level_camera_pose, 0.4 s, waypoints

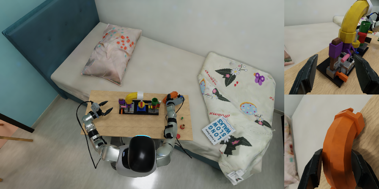R 248 1084 580, 14 49 86, 52 70 -48, 45. L -209 964 447, 78 0 63, 63 0 -78, 60. Camera 1226, 2 87 48, 100 -2 0
R562771395514549586552570452045 L448741362578500563563500422060

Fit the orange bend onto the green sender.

R570743390506546589555573458000 L448741362578500563563500422061
